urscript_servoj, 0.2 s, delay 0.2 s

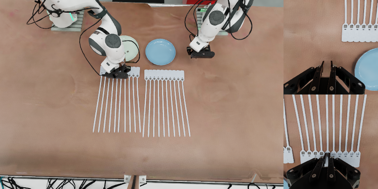R joints 31 31 15 -120 -15 149 58, 392 -105 21, -2 0 -100, -3 -100 0, 11. L joints -20 -1 -12 -169 -4 167 -29, 269 359 41, -1 0 -100, -1 -100 0, 27. Camera 860 20 1022, -31 1 -95, -2 100 1
servoj([0.5330, 0.5411, 0.2643, -2.0897, -0.2659, 2.5928, 1.0093]) # right
rq_move(222) # right
servoj([-0.3405, -0.0089, -0.2168, -2.9517, -0.0712, 2.9140, -0.4996]) # left
rq_move(176) # left

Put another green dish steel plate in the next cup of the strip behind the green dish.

servoj([0.5369, 0.5456, 0.2595, -2.0933, -0.2715, 2.6061, 1.0162]) # right
rq_move(178) # left
